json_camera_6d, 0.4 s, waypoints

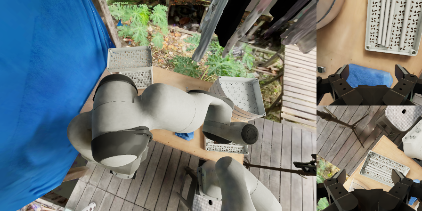R 607 227 518, -1 30 95, -95 31 -10, 85. L 324 146 754, 3 15 99, 0 99 -15, 85. Camera 922, 0 -33 -94
{"right": {"position": [0.607, 0.227, 0.518], "rotation": [0.324, 0.902, -0.285, -0.946, 0.307, -0.103], "gripper": 0.085}, "left": {"position": [0.324, 0.146, 0.754], "rotation": [1.000, -0.003, -0.027, -0.001, 0.989, -0.146], "gripper": 0.085}}

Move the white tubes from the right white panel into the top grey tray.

{"right": {"position": [0.616, 0.233, 0.512], "rotation": [0.315, 0.895, -0.315, -0.949, 0.299, -0.099], "gripper": 0.085}, "left": {"position": [0.447, 0.213, 0.784], "rotation": [0.997, 0.079, -0.025, -0.082, 0.985, -0.152], "gripper": 0.085}}
